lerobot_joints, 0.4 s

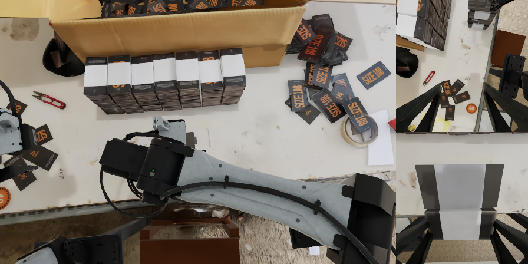R joints 68 117 99 -70 7 68, 172 53 110, 12 -1 -99, -1 -100 1, 89. L joints 20 81 78 -88 23 101, 231 324 208, 11 -37 -92, -98 -17 -4, 74. Camera 115 10 707, 22 -2 -97, -11 -99 0
{"right_j1.pos": 67.6, "right_j2.pos": 116.9, "right_j3.pos": 99.3, "right_j4.pos": -70.0, "right_j5.pos": 6.8, "right_j6.pos": 67.7, "right_grip.pos": 90, "left_j1.pos": 20.0, "left_j2.pos": 81.2, "left_j3.pos": 77.6, "left_j4.pos": -88.0, "left_j5.pos": 22.9, "left_j6.pos": 101.0, "left_grip.pos": 76}

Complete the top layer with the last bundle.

{"right_j1.pos": 67.5, "right_j2.pos": 116.4, "right_j3.pos": 98.6, "right_j4.pos": -69.2, "right_j5.pos": 6.6, "right_j6.pos": 67.7, "right_grip.pos": 100, "left_j1.pos": 20.0, "left_j2.pos": 81.2, "left_j3.pos": 77.6, "left_j4.pos": -88.0, "left_j5.pos": 22.9, "left_j6.pos": 101.0, "left_grip.pos": 77}
